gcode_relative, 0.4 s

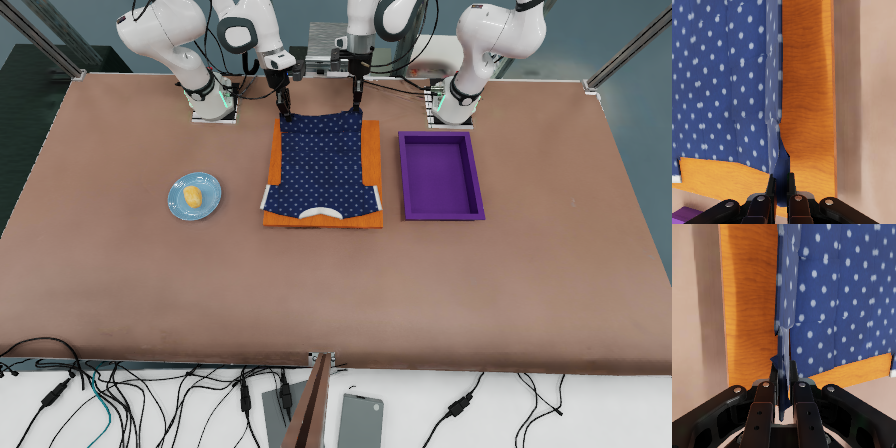R 146 -162 128, 42 14 -90, 91 0 42, 13. L 130 90 170, 40 -2 -92, -92 2 -40, 11. Camera 838 29 932, -32 -1 -95, -2 100 0

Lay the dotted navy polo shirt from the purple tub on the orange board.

T1 G91 G1 X0.0 Y0.3 Z-0.2 A-0.2 B0.1 C-0.1 S0.0
T2 G91 G1 X0.1 Y-0.9 Z0.7 A-0.1 B-0.1 C0.0 S0.3
